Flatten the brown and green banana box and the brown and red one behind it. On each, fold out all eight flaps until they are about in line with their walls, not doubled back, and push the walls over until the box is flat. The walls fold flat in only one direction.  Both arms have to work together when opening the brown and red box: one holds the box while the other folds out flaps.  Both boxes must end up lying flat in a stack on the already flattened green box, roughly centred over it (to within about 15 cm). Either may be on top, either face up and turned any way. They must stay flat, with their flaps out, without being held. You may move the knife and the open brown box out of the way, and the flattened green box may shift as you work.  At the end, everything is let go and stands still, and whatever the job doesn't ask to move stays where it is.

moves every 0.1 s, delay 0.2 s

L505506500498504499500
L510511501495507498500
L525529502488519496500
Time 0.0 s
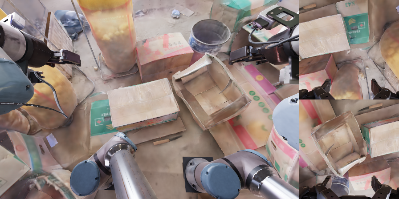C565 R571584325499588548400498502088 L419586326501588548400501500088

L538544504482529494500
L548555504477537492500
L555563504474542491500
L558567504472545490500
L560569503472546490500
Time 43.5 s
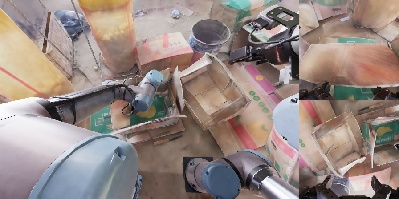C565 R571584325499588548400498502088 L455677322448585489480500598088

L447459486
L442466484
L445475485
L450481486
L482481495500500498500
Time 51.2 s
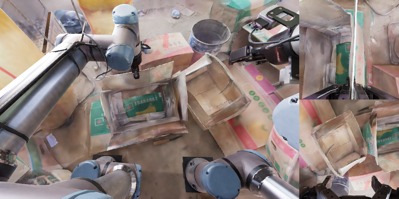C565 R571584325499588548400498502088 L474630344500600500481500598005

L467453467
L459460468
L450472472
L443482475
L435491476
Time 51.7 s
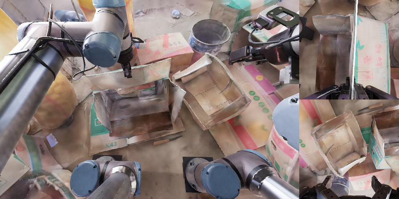C565 R571584325499588548400498502088 L465617335500600500481499598006

L429496477
L427498478
L427500478
L427500479
L428501479
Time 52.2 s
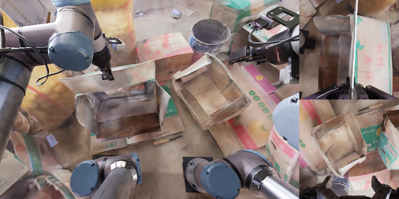C565 R571584325499588548400498502088 L444614329500600501481499598005

L440501483
L452501486
L468501490
L481501494
L490501497
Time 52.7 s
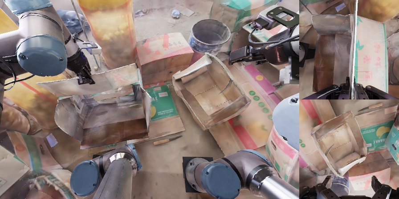C565 R571584325499588548400498502088 L426615325500600501481499598005

L495501498
L498501499
hold
hold
hold
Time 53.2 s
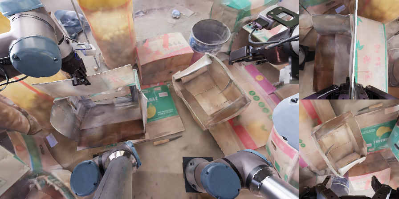C565 R571584325499588548400498502088 L423615324500600500481499598005

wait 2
L500502500
L500505500
L501514499
L501522498
L501526497
L501527495
L502524492
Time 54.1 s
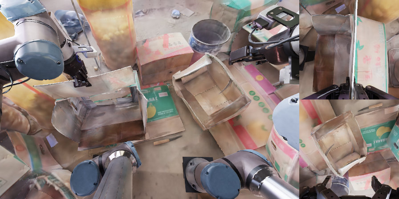C565 R571584325499588548400498502088 L423619324500600500481500598005

L502521489
L504519484500500500519
L505517479500500500519
L506517472500500500519
L508518467500500500519
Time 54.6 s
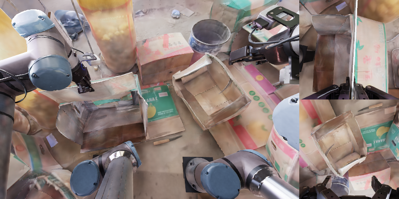C565 R571584325499588548400498502088 L424626319500600500481500598009

L508517464500500500511
L509517463
L509517463
L509517463
L509517463
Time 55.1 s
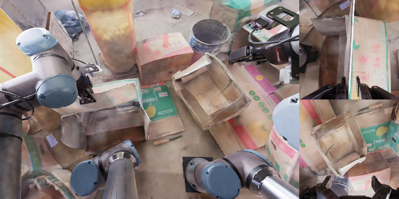C565 R571584325499588548400498502088 L426630310500600500481500598024

L509516463
L509516462
L509516462
L507514468
L506511475
